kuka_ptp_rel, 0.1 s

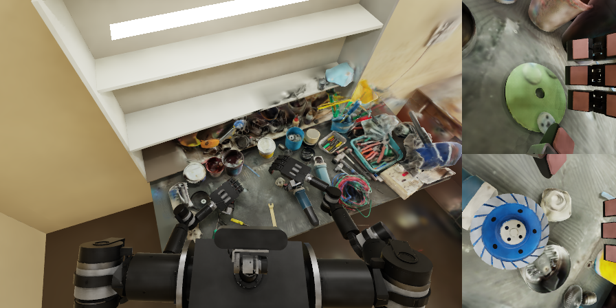R joints 138 -75 -136 -34 144 42 -120, 606 -230 87, -24 81 -54, 95 8 -29, 92, tips -31 89 164, 11 185 206, 6 210 182, 8 230 153. L joints 65 97 95 45 64 45 149, 521 67 37, -2 -80 -60, -100 6 -4, 41, tips -21 -99 155, -30 -141 157, -37 -160 132, -36 -177 104. Camera -111 25 1467, 55 4 -84, 3 -100 -2

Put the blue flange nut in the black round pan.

R: GRIP(91.6)
L: PTP_REL {A1 0.46, A2 0.85, A3 -2.64, A4 -3.87, A5 -3.39, A6 2.71, A7 6.55}
L: GRIP(47.1)
L: SET_index({index_x 0.7, index_y -1.3, index_z 1.0})
L: SET_middle({middle_x 0.6, middle_y -1.2, middle_z 0.9})
L: SET_ring({ring_x 0.7, ring_y -1.4, ring_z 0.9})
